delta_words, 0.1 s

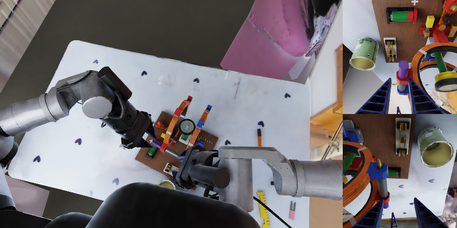R 19 708 110, -32 93 20, -43 5 -90, 46. L -65 728 186, 41 89 -20, 45 0 89, 28. Camera 915, 0 93 37, 100 0 0

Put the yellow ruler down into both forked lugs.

R right 13 up 12 near 17 tipnear 4 cw 1 tipleft 9 open 1 L left 4 up 11 near 10 cw 1 open 42
